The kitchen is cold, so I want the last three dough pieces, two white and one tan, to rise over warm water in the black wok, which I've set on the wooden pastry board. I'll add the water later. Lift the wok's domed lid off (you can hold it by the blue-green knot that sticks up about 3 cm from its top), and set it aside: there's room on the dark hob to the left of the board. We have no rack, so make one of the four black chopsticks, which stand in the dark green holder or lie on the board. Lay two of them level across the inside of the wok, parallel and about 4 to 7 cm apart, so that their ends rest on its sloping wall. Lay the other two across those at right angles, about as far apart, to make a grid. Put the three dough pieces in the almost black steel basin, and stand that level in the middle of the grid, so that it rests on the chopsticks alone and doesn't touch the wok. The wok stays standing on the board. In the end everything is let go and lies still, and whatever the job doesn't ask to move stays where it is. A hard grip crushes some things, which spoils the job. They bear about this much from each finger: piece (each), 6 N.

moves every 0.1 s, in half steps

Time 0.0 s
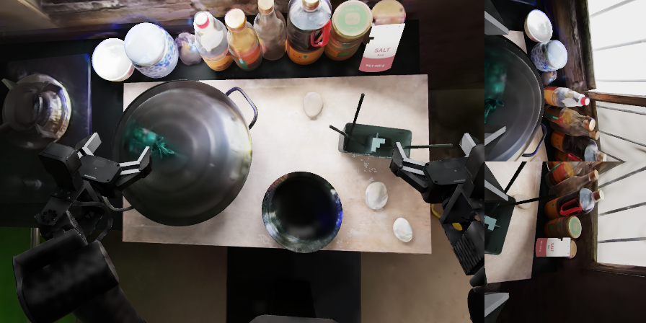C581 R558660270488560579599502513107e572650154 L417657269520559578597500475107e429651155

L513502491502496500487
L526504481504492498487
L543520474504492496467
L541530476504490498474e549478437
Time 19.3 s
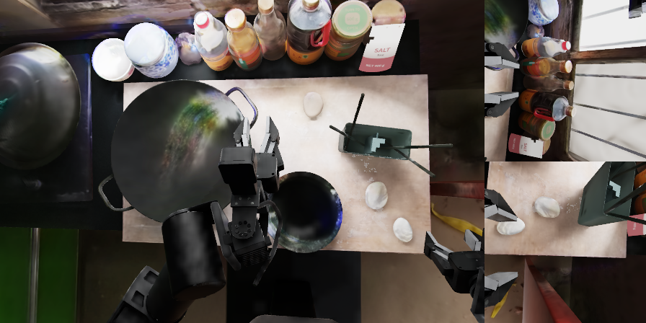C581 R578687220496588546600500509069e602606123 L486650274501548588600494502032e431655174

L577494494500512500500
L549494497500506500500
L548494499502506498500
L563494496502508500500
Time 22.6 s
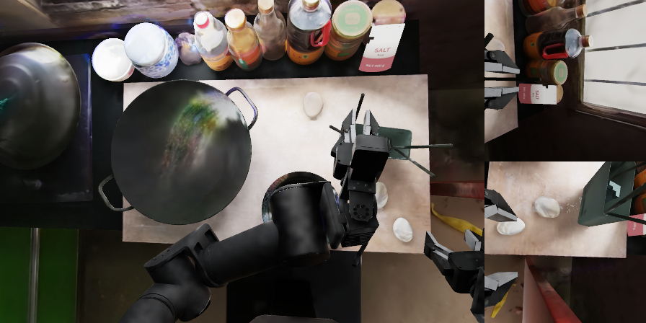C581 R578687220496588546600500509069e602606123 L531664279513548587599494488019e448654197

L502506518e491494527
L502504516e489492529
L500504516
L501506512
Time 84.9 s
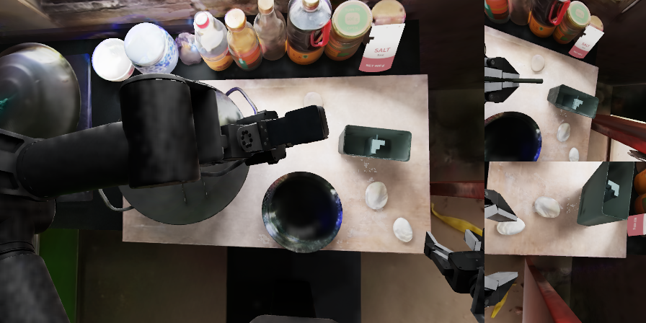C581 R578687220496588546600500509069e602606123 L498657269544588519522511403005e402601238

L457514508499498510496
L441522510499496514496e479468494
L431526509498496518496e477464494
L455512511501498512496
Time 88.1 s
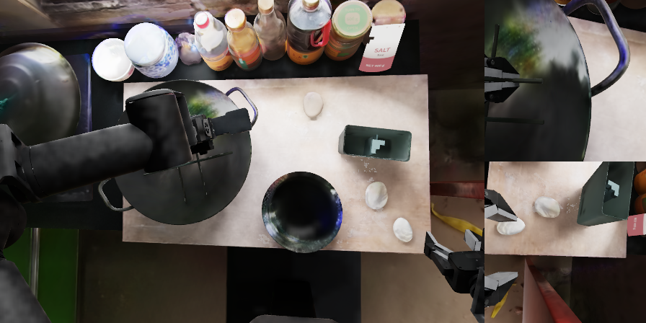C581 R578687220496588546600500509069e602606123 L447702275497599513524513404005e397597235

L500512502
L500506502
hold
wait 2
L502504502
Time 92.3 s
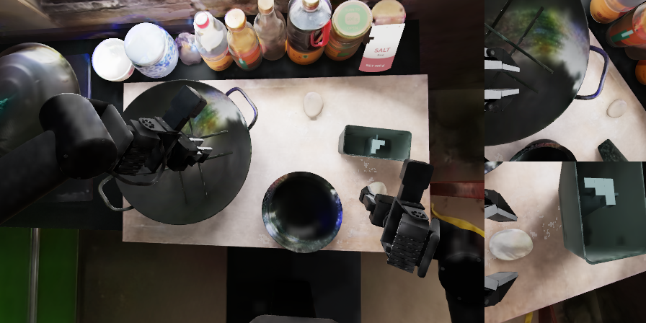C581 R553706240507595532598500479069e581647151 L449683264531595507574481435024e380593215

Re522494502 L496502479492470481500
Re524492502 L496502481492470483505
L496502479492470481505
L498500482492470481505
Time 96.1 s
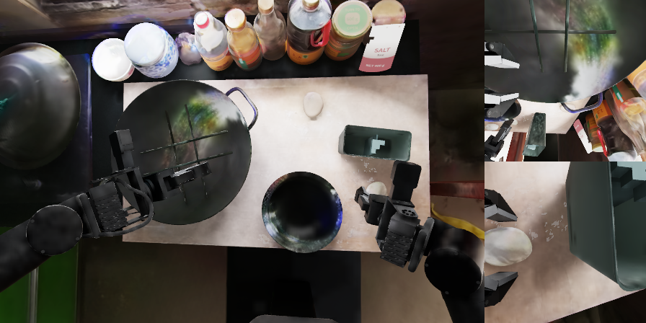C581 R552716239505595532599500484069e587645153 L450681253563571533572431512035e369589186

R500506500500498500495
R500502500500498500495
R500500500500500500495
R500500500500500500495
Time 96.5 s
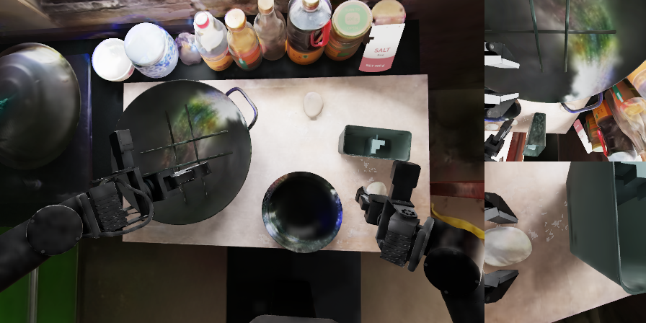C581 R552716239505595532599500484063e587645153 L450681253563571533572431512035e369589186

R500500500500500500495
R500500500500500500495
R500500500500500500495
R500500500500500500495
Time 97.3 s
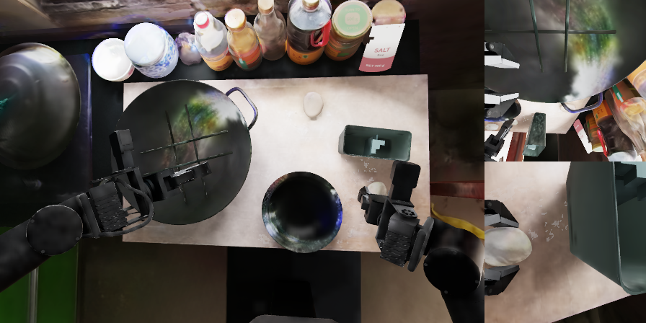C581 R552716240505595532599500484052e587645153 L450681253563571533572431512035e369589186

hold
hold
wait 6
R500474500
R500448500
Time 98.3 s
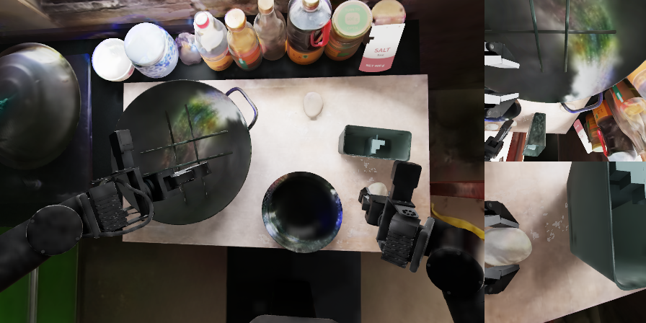C581 R552713239505595531599500484050e587645153 L450681253563571533572431512035e369589186

R487418505502494500500
R476402502502486502500
R453430505504476502500
R439466506506468503500
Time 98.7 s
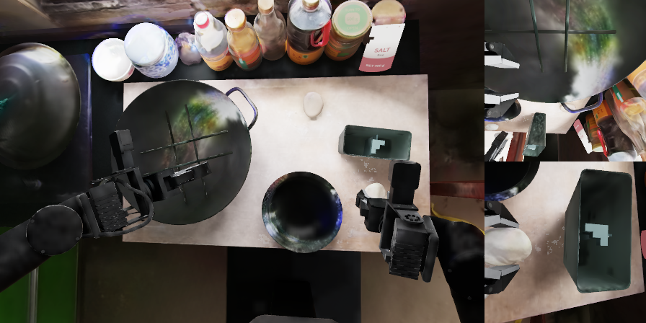C581 R545699239500595532600501497050e586646156 L450681253563571533572431512035e369589186

R452486501502476502500
R452492501502476502500
R438498500502466502500
R456498499502476502500e522500540
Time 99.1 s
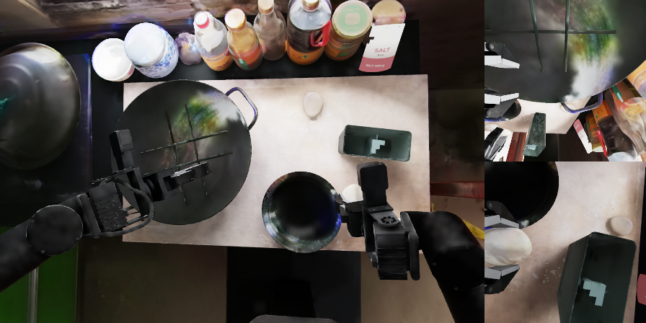C581 R534697238492594532598503517050e587648163 L450681253563571533572431512035e369589186

R456498501502478502500e525498549
R440500498500466500500
R454498499500476502500
R455496503502478502500
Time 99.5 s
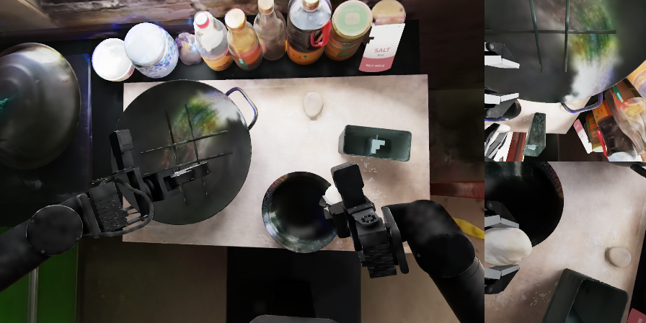C581 R524697238485594530594504535050e589649172 L450681253563571533572431512035e369589186

R438500498502468502500e509500567
R452498501502476502500e522492563
R458500502502476500500
R440504498502468502500
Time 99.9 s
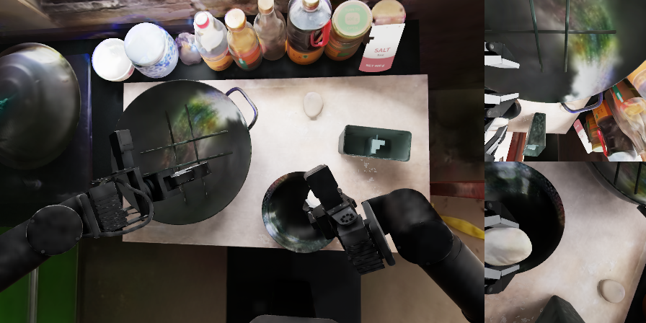C581 R513698237478594527585505553050e590649183 L450681253563571533572431512035e369589186

R454500501502476502500e498496556
R472520503502486500500e511490545
R478542504502486498500
R474542497500486500500
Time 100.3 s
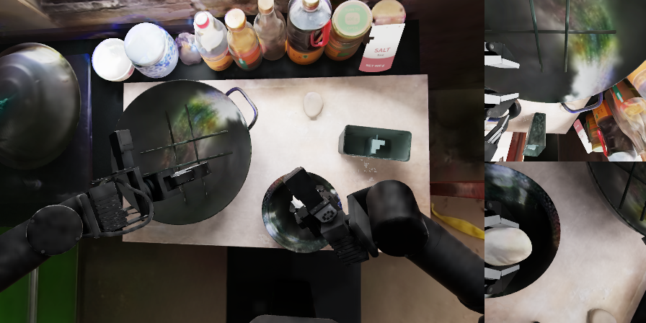C581 R506703237474593524577505563050e589648190 L450681253563571533572431512035e369589186

R478530498500488500500
R490526499e508492521
R496524502e514490518
R504522502
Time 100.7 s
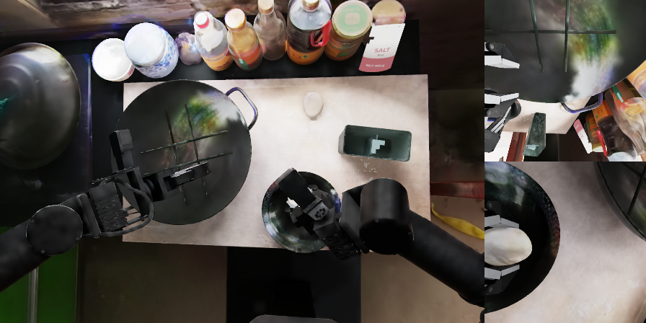C581 R504709236473593523575506566050e589647194 L450681253563571533572431512035e369589186

R502518500
R502516500
R502514500
R500514500
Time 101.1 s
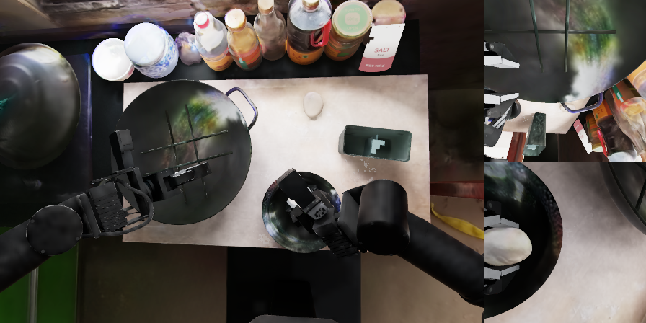C581 R504712236473593523575505566050e589647194 L450681253563571533572431512035e369589186

R500514500
R500508502
R502504502500502500508
R500500502502502500508
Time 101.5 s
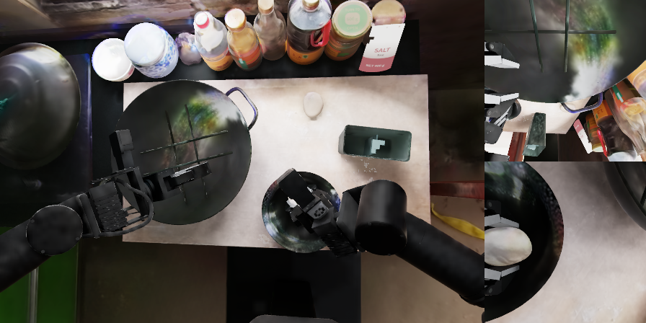C581 R504713237473593523575505566054e589647194 L450681253563571533572431512035e369589186

R500500500500500500506
hold
hold
hold
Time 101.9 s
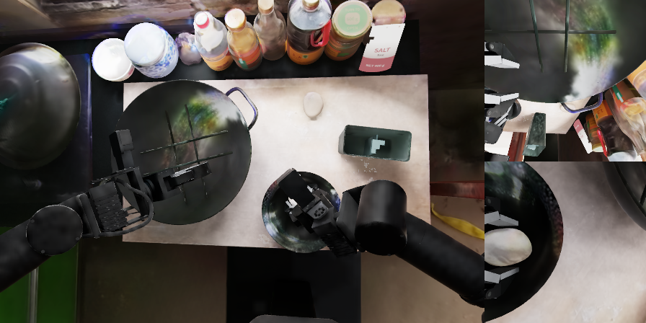C581 R504713237473593523575505566057e589647194 L450681253563571533572431512035e369589186

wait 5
R500476500
R498450500
R495426528502508502500
R495416546502516500500
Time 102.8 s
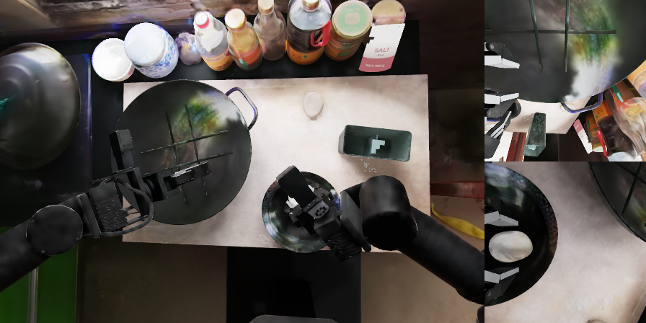C581 R504703238475594523577505564057e588647195 L450681253563571533572431512035e369589186

R499444566504522500500
R500476576502524500500e488494539
R506490575500524498500e490492543
R506494577502524496500
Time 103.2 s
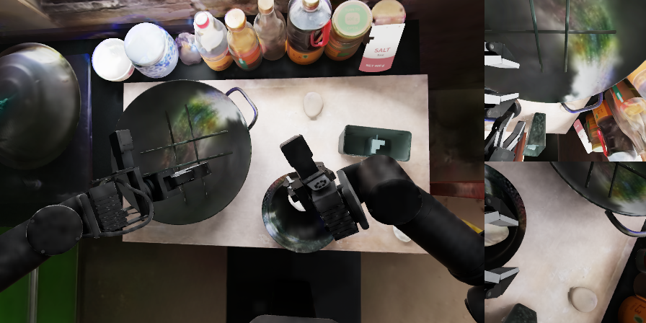C581 R505697253480594528586503550057e584647202 L450681253563571533572431512035e369589186

R504498575502526498500
R504498575500526498500
R506498577500526498500
R502496577502524498500
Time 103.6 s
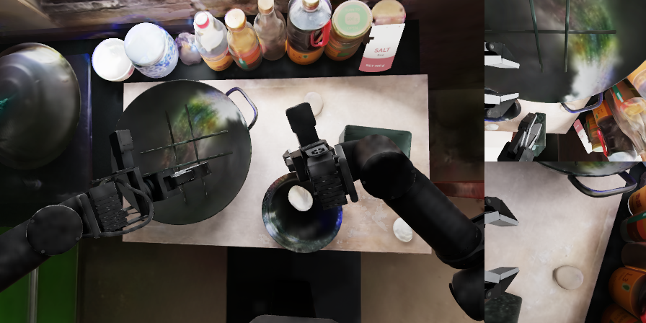C581 R506697267487594531594502534057e578647207 L450681253563571533572431512035e369589186

R504496577502524498500
R504498575500526498500e482484542
R508498577500526498500e483482545
R508498575502524496500
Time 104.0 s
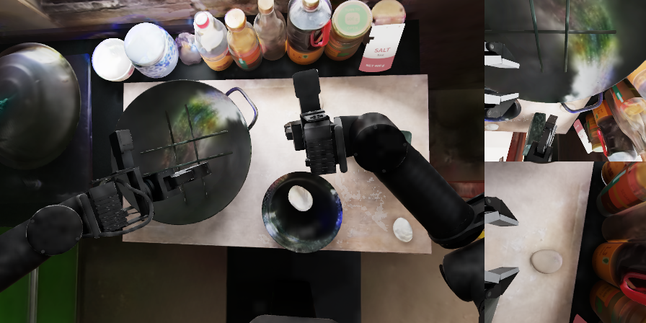C581 R507698282494594533599500516057e573644215 L450681253563571533572431512035e369589186

R509506571502524498505
R512512562500520498505
R513512552500516498500e493480533
R508508543502512500500e499480530
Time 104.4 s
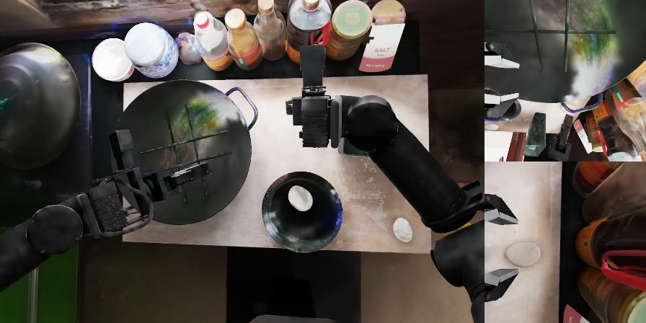C581 R509700294500594534600499503061e570642221 L450681253563571533572431512035e369589186

R507506527502506498500
R511512513500504498505
R509516507500502500505
R509516507
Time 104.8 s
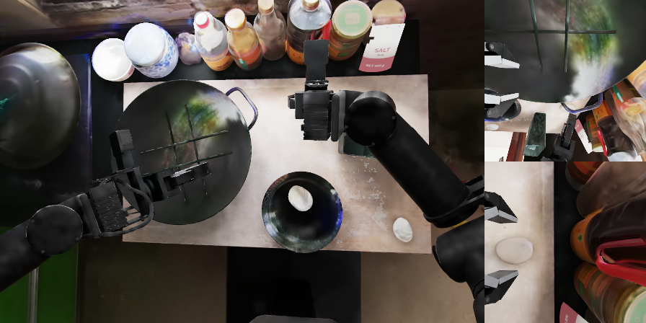C581 R511703297501594534600499501065e570640223 L450681253563571533572431512035e369589186

R510514505e513490509
R510512505e515488512
R510512505
R508512505
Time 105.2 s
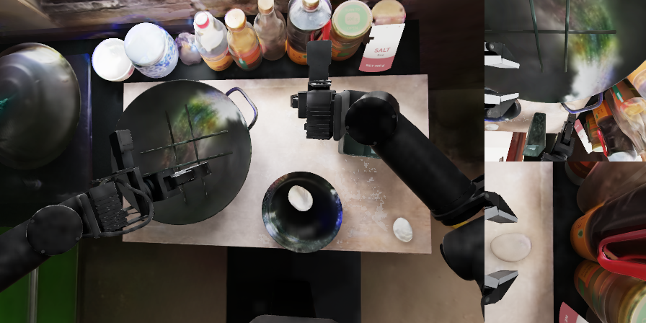C581 R513705297501594534600499501066e572639224 L450681253563571533572431512035e369589186

R508510505
R506506505
hold
hold
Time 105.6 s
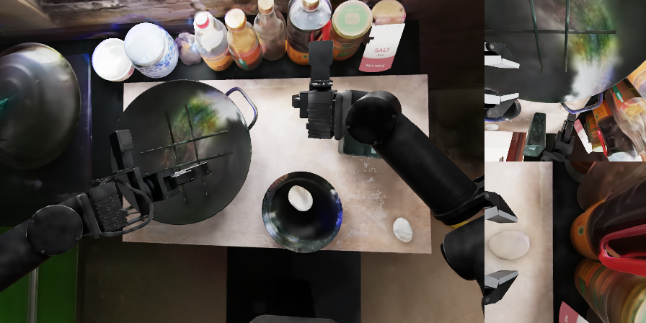C581 R513706298501594534600499501066e572639224 L450681253563571533572431512035e369589186

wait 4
R498514498500504500500
R496528498
R495530493498504500500
R497526494
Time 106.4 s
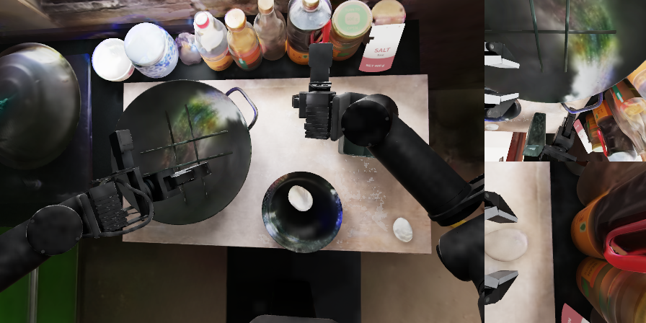C581 R513710298502594534600498498066e570639223 L450681253563571533572431512035e369589186

R496520496
R498518496
R498516496
R498516496
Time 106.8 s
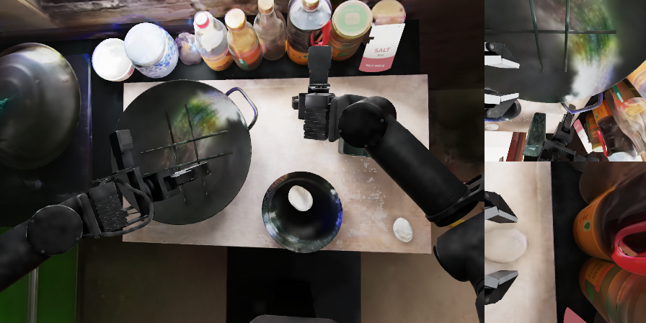C581 R513714298503594534600498497066e570640223 L450681253563571533572431512035e369589186

R498516496e505494507
R498514496e505494507
R504506500500500498495
R502500502500502500495
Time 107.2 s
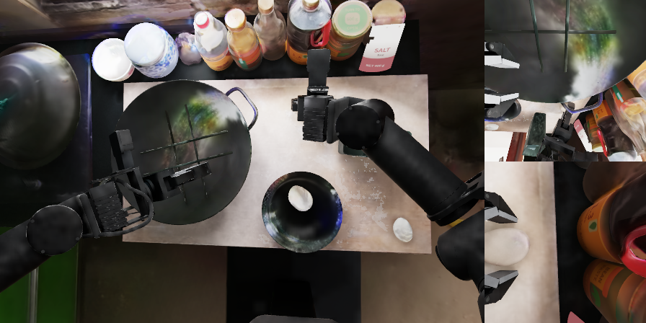C581 R513716297502594534600498497064e570639224 L450681253563571533572431512035e369589186

R500500500500500500495
R500500500500500500495
R500500500500500500495
R500500500500500500495
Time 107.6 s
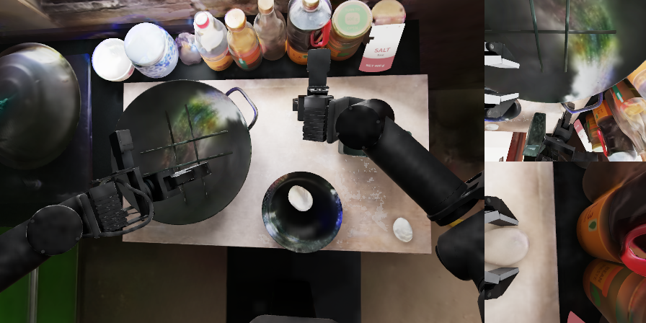C581 R513716298502594534600498497058e570639224 L450681253563571532572431512035e369589186

R500500500500500500495
R500500500500500500495
R500500500500500500495
R500500500500500500495
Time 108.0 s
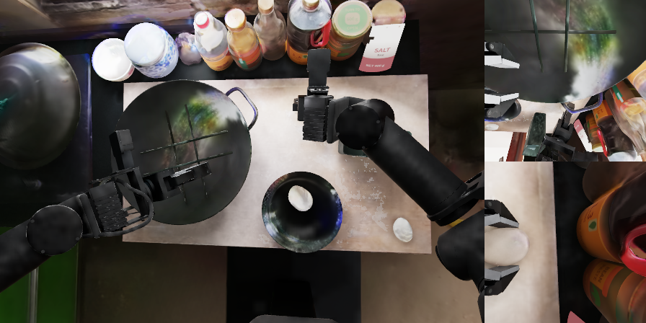C581 R513716298502594534600498497052e570639224 L450681253563571532572431512035e369589186

R500500500500500500495
R500500500500500500495
hold
hold
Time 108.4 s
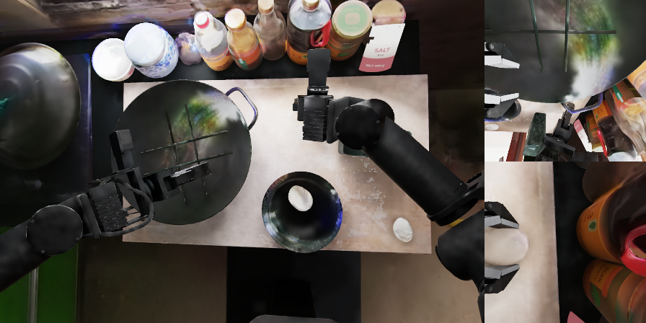C581 R513716298502594534600499497049e570639224 L450681253563571532572431512035e369589186

R500500498500500500508
hold
hold
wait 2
R500476500
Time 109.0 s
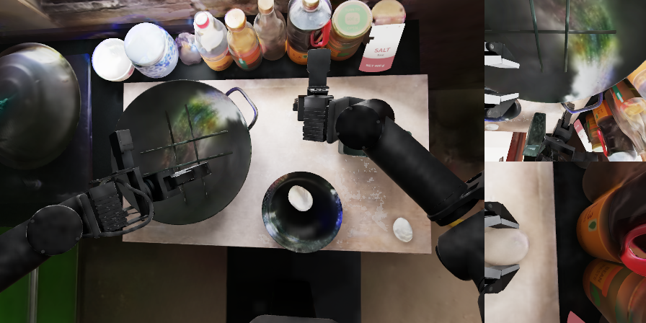C581 R513715297503594534600498497049e570639224 L450681253563571532572431512035e369589186

R500452500
R495424491
R492408479
R486436456502496504500
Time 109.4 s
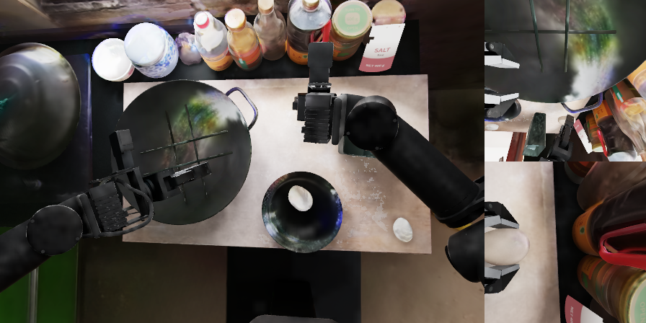C581 R512700294503594534600498497049e574639222 L450681253563571532572431512035e369589186

R484470438502496504500
R487488430498496502500
R483494430498496504500
R485498430
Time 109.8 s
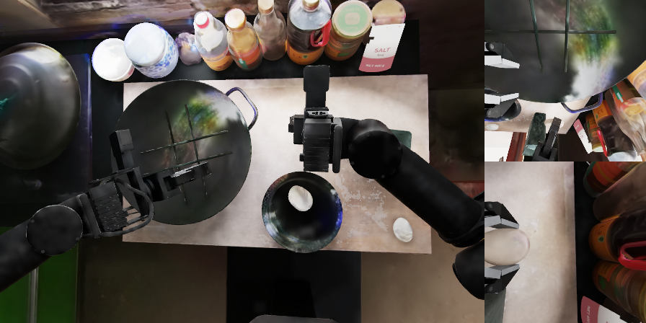C581 R510697281500594534600500499049e578643215 L450681253563571532572431512035e369589186

R485504428500496502500e524512466
R484504426e523508468
R486502426500496502500
R484502426498494504500
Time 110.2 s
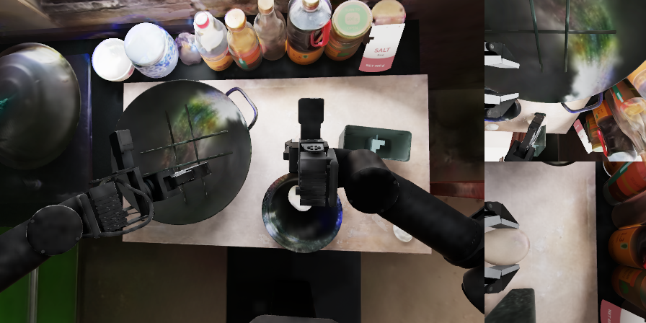C581 R507697267498594534600501502049e582645208 L450681253563571532572431512035e369589186

R486502426
R486502426500496502500
R482504426
R484504426498496502500
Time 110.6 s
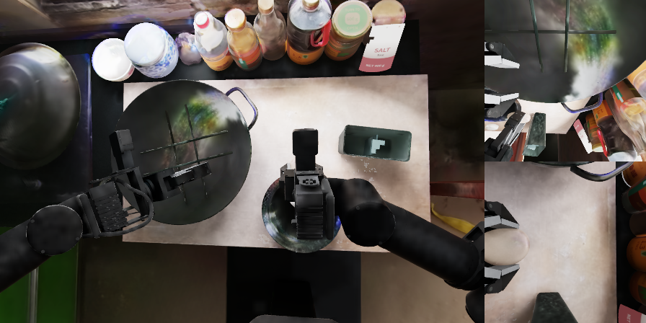C581 R504697253496594534600502504049e584648200 L450681253563571532572431512035e369589186

R484502424
R486502426500496504500
R484504424
R484508424498496502500
